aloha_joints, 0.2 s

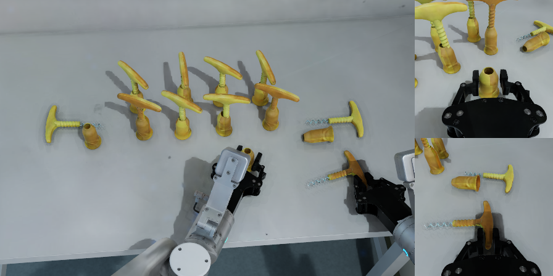R joints 15 43 -25 -83 43 19 4, 583 -288 13, 85 26 -46, 30 -96 0, 14. L joints -34 3 57 -61 -33 2 19, 619 -80 35, 89 -40 -22, -41 -91 -1, 29. Camera 149 1 870, 52 -1 -85, -1 -100 1
[-0.594, 0.060, 0.993, -1.063, -0.575, 0.039, 0.339, 0.41, 0.254, 0.745, -0.439, -1.446, 0.752, 0.332, 0.075, 0.19]

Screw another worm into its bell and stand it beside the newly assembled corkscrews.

[-0.596, 0.070, 0.992, -1.091, -0.581, 0.062, 0.348, 0.00, 0.254, 0.745, -0.439, -1.446, 0.752, 0.332, 0.074, 0.00]
